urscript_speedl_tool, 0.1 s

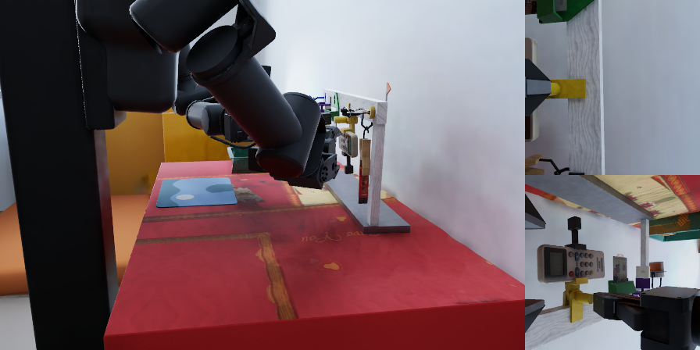R 154 176 930, 44 0 90, 0 -100 0, 66. L 147 121 1039, 100 -1 8, 8 0 -100, 0. Camera 334, 0 24 97, 100 0 0

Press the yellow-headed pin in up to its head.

speedl(in_tool([0.023, -0.006, -0.064, 0.00, 0.00, 0.00]), a=5) # right
rq_move(94) # right
speedl(in_tool([0.001, 0.002, -0.107, 0.00, 0.00, 0.00]), a=5) # left
rq_move(190) # left
